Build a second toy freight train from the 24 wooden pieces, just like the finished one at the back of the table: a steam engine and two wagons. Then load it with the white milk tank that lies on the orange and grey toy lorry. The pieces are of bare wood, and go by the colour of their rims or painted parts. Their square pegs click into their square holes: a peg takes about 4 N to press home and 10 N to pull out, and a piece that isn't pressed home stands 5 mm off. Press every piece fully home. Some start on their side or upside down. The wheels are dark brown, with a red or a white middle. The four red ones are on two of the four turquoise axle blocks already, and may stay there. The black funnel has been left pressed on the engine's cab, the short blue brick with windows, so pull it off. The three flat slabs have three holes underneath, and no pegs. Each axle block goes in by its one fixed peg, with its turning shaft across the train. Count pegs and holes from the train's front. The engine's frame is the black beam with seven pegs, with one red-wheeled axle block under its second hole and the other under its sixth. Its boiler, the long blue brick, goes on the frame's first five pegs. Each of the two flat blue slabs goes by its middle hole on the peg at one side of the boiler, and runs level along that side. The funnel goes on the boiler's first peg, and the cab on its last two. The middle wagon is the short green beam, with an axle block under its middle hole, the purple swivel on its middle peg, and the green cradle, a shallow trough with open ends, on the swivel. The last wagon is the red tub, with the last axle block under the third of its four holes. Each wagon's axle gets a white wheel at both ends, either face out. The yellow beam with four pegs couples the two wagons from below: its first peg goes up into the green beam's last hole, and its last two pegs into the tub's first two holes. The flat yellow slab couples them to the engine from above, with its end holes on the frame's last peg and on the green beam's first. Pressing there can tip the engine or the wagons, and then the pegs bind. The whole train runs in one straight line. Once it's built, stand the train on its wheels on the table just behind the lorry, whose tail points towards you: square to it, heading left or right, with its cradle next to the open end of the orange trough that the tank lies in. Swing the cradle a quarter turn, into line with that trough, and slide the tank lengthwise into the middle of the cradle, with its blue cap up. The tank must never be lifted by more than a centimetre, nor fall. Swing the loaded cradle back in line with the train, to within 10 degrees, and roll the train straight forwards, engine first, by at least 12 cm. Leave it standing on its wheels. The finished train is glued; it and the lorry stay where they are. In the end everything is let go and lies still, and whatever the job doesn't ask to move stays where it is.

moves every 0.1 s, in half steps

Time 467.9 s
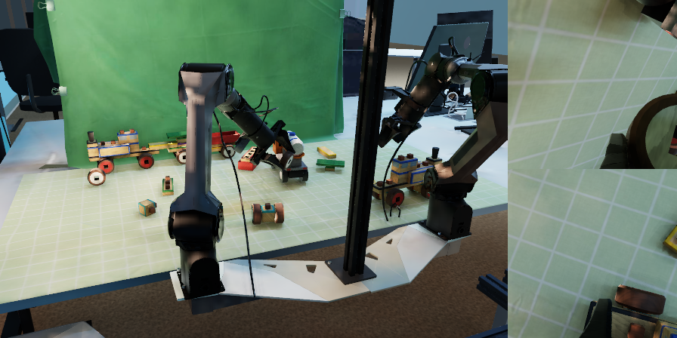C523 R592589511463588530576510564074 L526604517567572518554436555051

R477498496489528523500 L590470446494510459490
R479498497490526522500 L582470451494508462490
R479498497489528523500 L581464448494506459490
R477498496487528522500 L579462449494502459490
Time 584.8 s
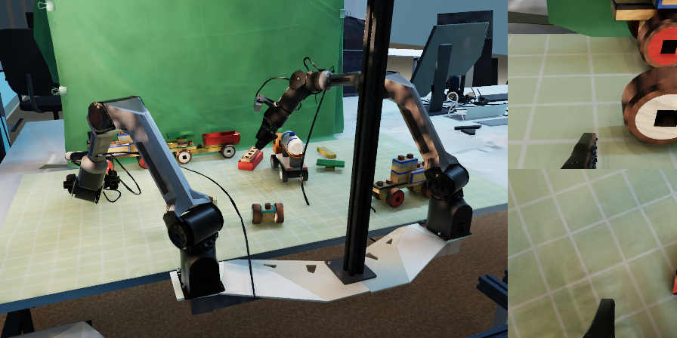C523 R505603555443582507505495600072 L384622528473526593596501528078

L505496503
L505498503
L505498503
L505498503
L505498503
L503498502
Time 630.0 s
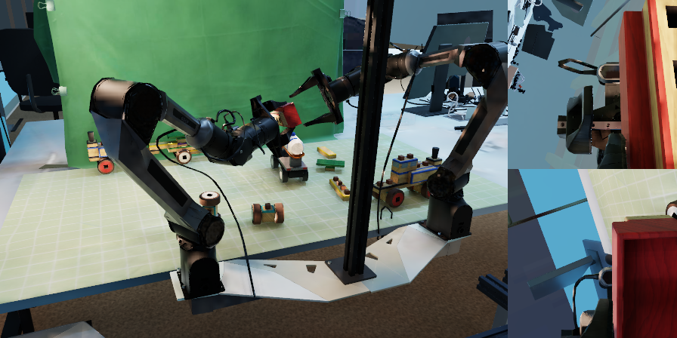C523 R528564496410540481543589484074 L521564485557488582460410515052

R476502505500502512500 L507504500
R476502505501502510500 L507504500
R479502504501502510500 L507504500
R486500504500502507500 L507504500
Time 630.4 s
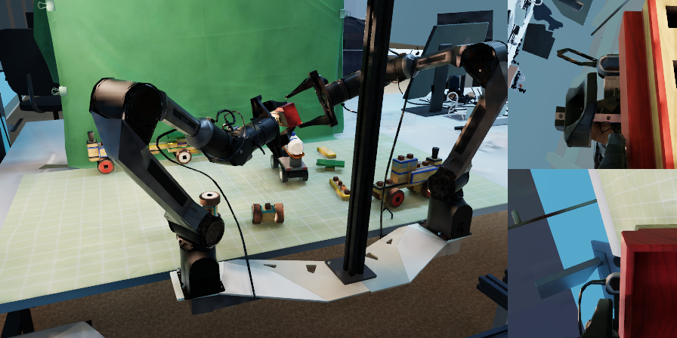C523 R525565496409537483539591486074 L521564485557488581460409515052

R491498504 L505504499
R494498503 L504504500
R495498501 L503504502
R496498502 L502504501
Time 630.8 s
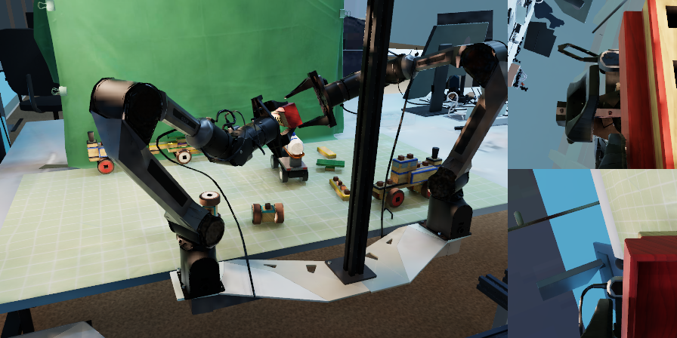C523 R525565496408536483539591486074 L521564485558488581461409514052

R496498502 L502504501
R496498502 L503504502
R496498502 L502504501
R496498502 L502504501
R496498502 L501504503
L501504503
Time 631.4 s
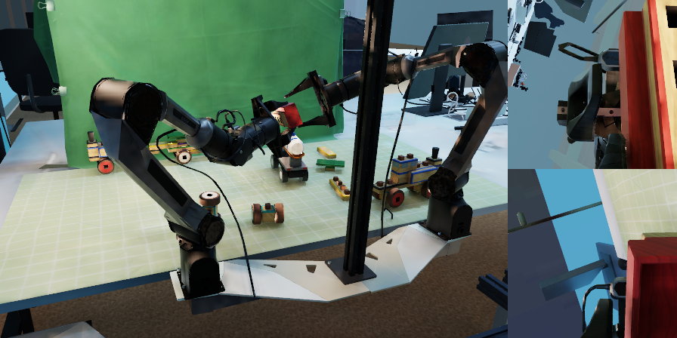C523 R525564497408535483538591485074 L521564485558488581461409514052

L501504503
L502504501
L502504501
R485504498 L502504501
R475508495 L502504501
R471508495 L501504503
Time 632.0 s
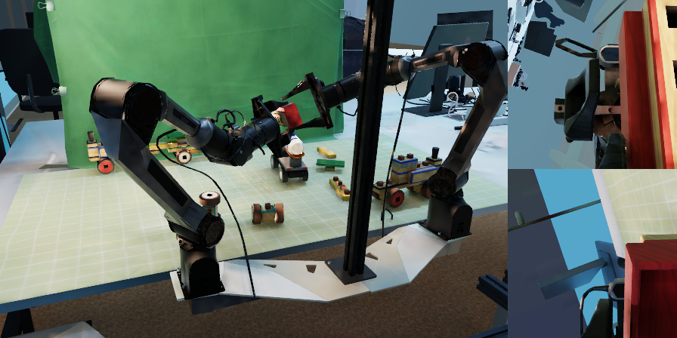C523 R522566496408536483538591484074 L521564485558488581461409514052

R473504496 L501504503
R476502498 L501504503
R478498499 L502504501
R479496500 L501504503
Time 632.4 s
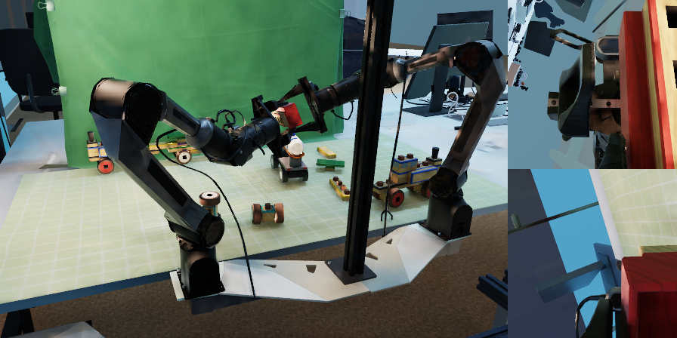C523 R519568495408536483539591484074 L521564485558488581461409514052

R486492501 L501504503
R487492502 L501504503
R486494501 L501504503
R486494501 L501504503
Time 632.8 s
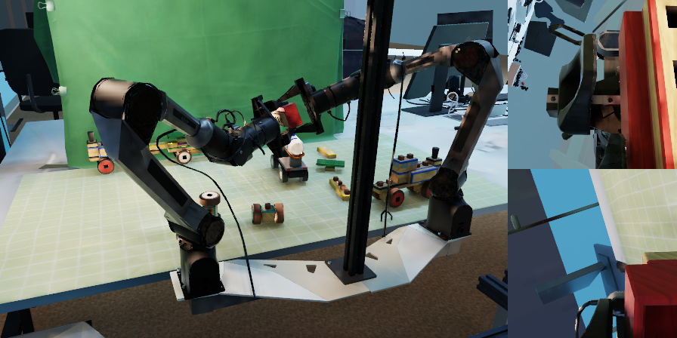C523 R517569495408536483539591484074 L521564485558488581461409514052

R490492501 L501504503
R494490503 L502504501
R496490502 L502504501
R496490502 L502504501
R496490502 L501504503
R498490503 L501504503
R499490502 L501504503
R498488503 L501504503
R496488502 L501504503
R499490502 L501504503
R499490502 L502504501
R499490502 L502504501
R499490502 L502504501
R499490502 L501504503
R497486501 L501504503
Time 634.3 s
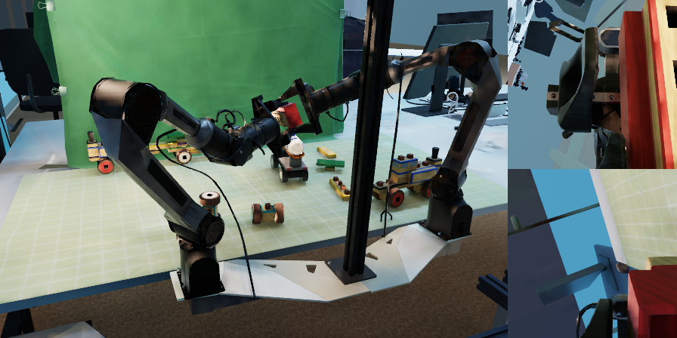C523 R516569495408536483539591484074 L521564485558488581461409514052

R497480501 L501504503
R497482501 L501504503
R500488500 L501504503
R501492498502500501466 L501504503
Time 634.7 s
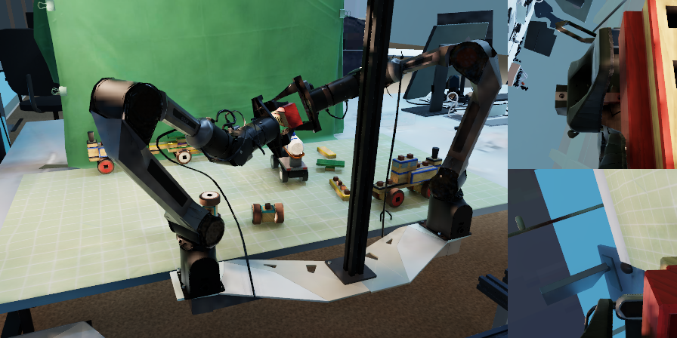C523 R516567495408535484538591484067 L521564485558488581461409514052

R501492498503500499466
R501492498503498499479
R501492498502500501489 L502504501
R501492498502500501489
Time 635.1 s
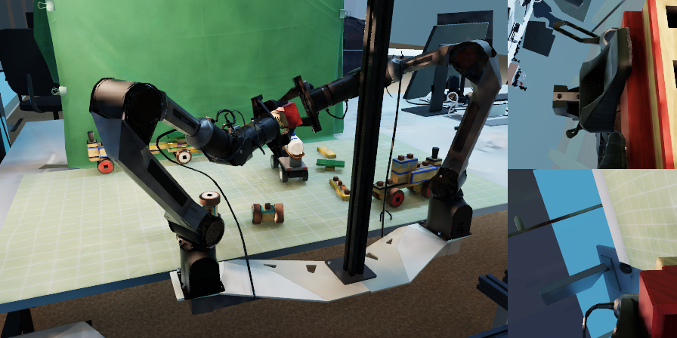C523 R516567495408536484538591484052 L521564485558488581461409514052

R501492498502498501489
R501492498
R501492498
R501492498
R501492498
R499492497
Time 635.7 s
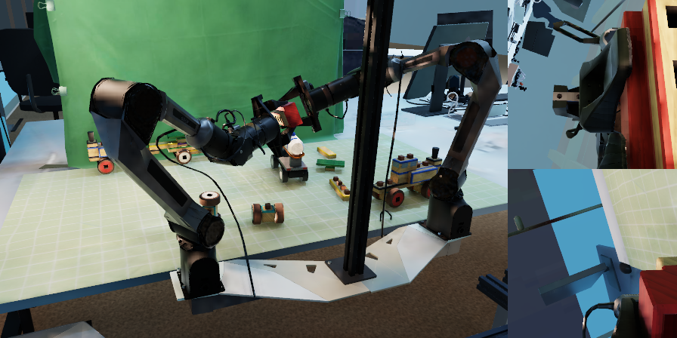C523 R516567495408536483538591484052 L521564485558487581461409514052

R499494497
R500494496
R501496498
R501496498
R501496498
R500496496
R500496496
R500496496
R501496498
R501496498
R501496498
R500496496 L500502500500500500522
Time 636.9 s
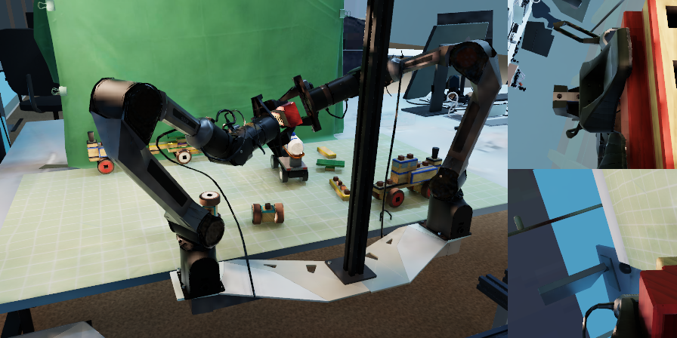C523 R515567495408536483538591484052 L521563485558487581461409513052

R500496496 L500502500500500500522
R500496496 L499500502499500497515
L497496501
L497496501
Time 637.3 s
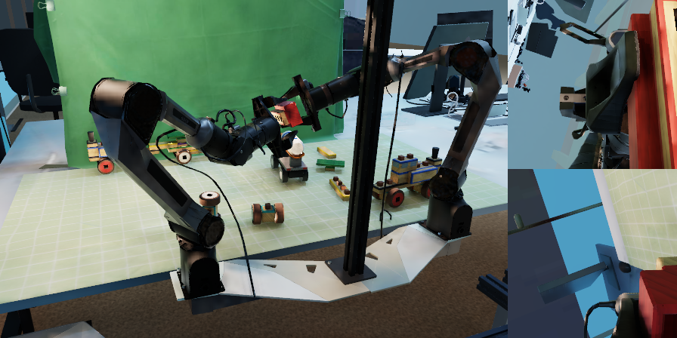C523 R515567495408536483538591485052 L521564485558489581462408514072

L497496501
L497494501
L487498486
L478500474
L474504469
L478500478
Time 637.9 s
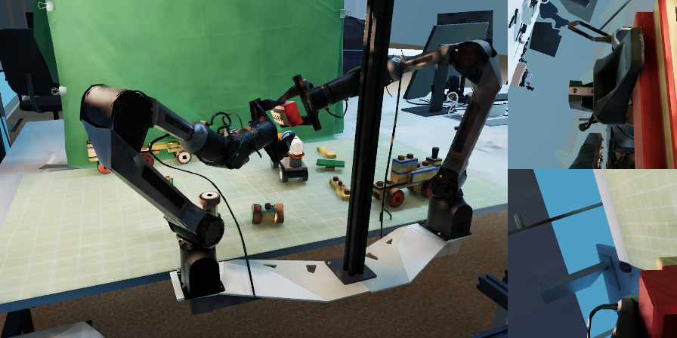C523 R516567495408536483538591485052 L520566482559490580463408515072

L481498482
L482498483
L482498483
L482498483
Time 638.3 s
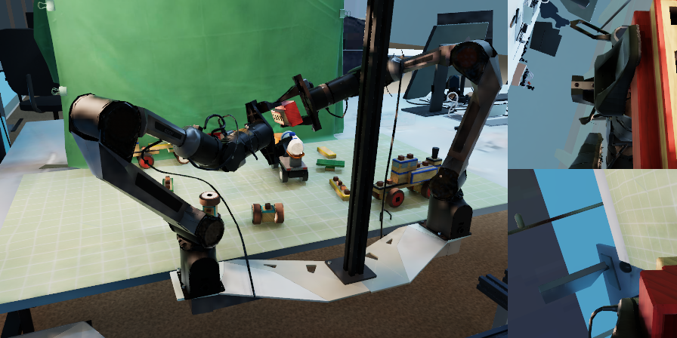C523 R516566495408536483538591485052 L518566479559490580463408515072

L481498484
L483498485
L485498486
L489496491
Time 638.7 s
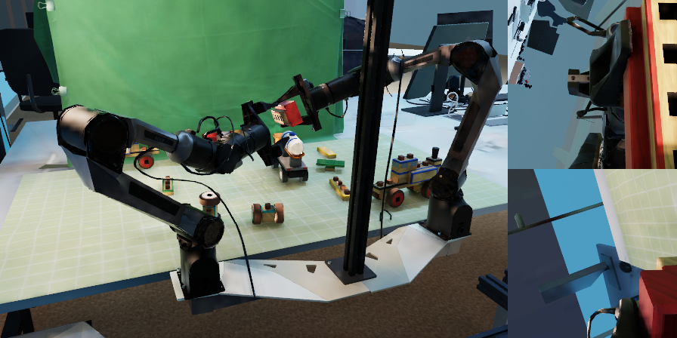C523 R516566495408536483538591485052 L516566476559489580463408514072

L491496495
L492496498
L494496499
L494494499
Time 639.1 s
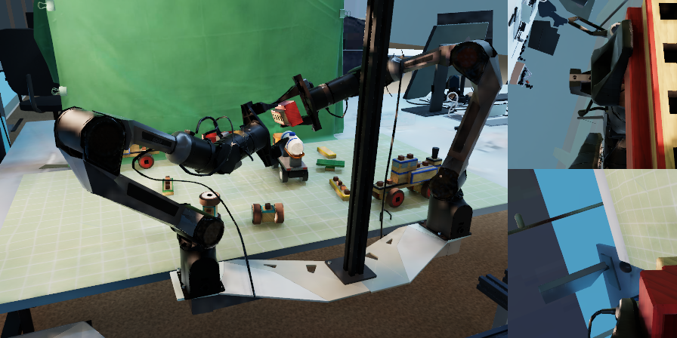C523 R516566495408536483538591485052 L516566476559489580463408515072

L493494500
L493494500
L493494500
L494494499
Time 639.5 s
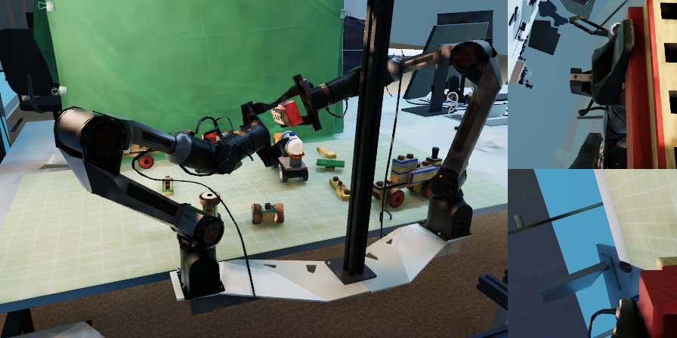C523 R516566495408536483538591485052 L516566476559489580463408515072

L494494499
L493494500
L493494500
L493494500
R509526501504496489490 L469486517503486495500
R521552500507492476490 L444478532503474495500
R532574500508490466490 L424472544504464493500
R537586503510488459490 L417464544507462492500
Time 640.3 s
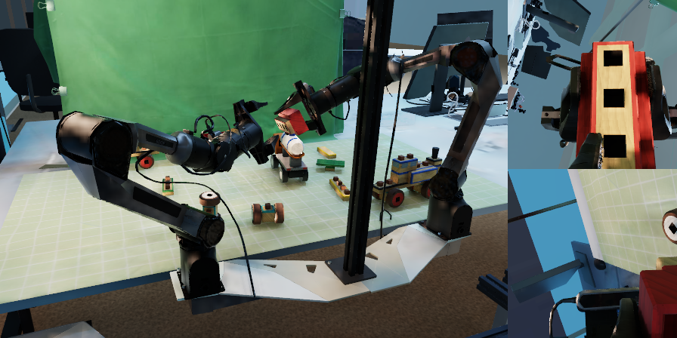C523 R519573494414546480549587490052 L508565481548490587462408510072

R532576505507492465490 L430464536507468492500
R536576509507492465490 L427462529508468491500
R541576513508492463490 L424460527508468491500
R538566515507494467490 L429462523508470493500
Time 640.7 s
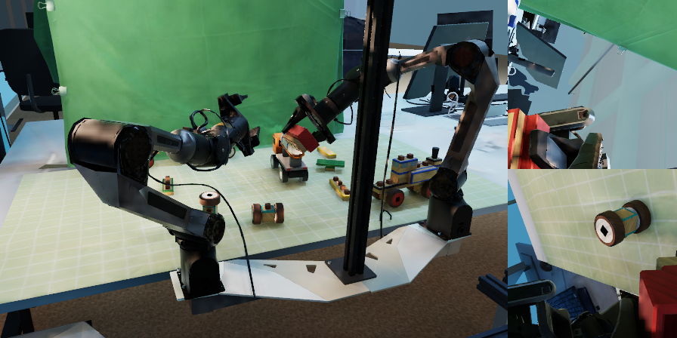C523 R525584494425562478565576497052 L497562486531488594459409502072

R543568518509494464490 L424462518508468493500
R550568522510494462490 L420460514508468493500
R543560521508496466490 L428462512510470494500
R549560526509498464490 L430464508508472493500
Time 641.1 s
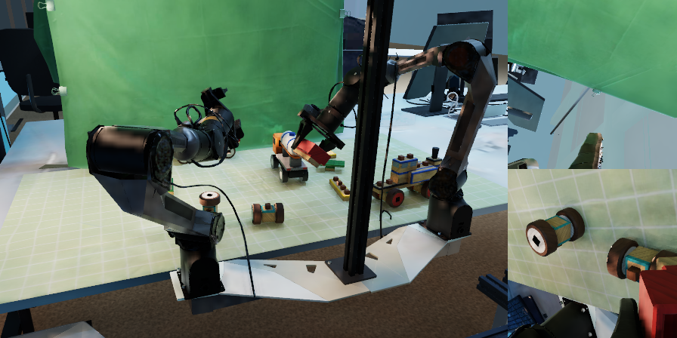C523 R533593495439576479578563503052 L486559489516486598460409494072

R556560530510498462490 L435464504510474494500
R548552528509498468490 L443466502510478494500
R555550532511498465490 L466472499508486493500
R559552537512498463490 L483478497507494495500
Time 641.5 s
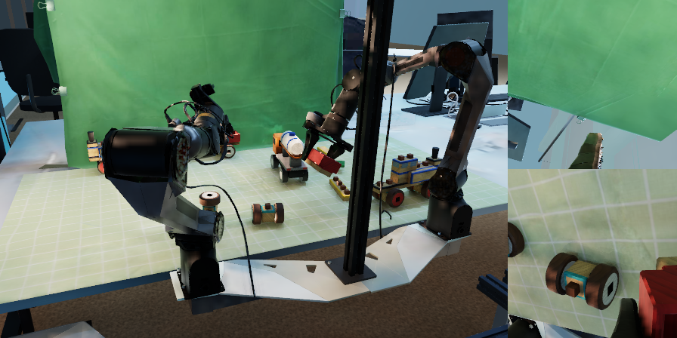C523 R541600499454587482588548508052 L479557490505485599460409488072

R554544534510500467490 L490480497506498497500
R558542539513500466490 L493480496507498495500
R564540542515500462490 L495480497507498495500
R555534537512502468490 L495480497509498496500
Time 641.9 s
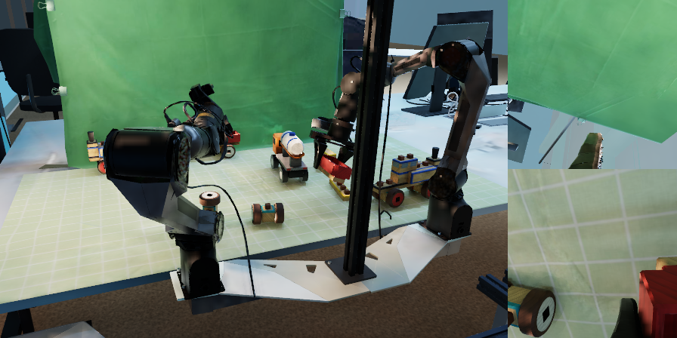C523 R550606504471595488595530511052 L478557490505485599460409489072

R563532543514502464490 L495480497509498496500
R565530547516502465490 L495478497507498495500
R558526543514502469490 L495478497507498495500
R552528542513502473490 L495478497509498496500
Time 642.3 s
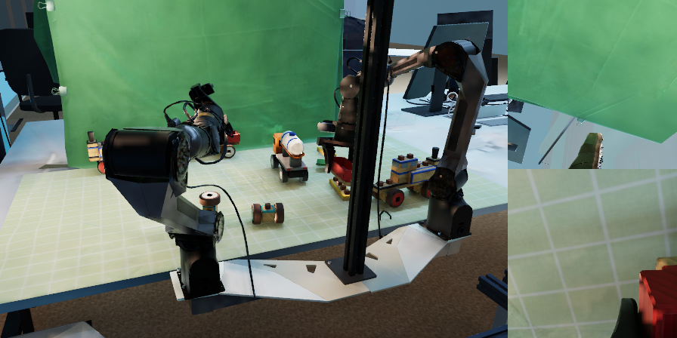C523 R560610509488599495598513512052 L478557490505485599460409488072

R544528535511502477490 L495480497507498495500
R537528531510502478490 L495480497507498495500
R528524523507500483490 L495480497507498495500
R519528516504500489490 L495480497507498495500
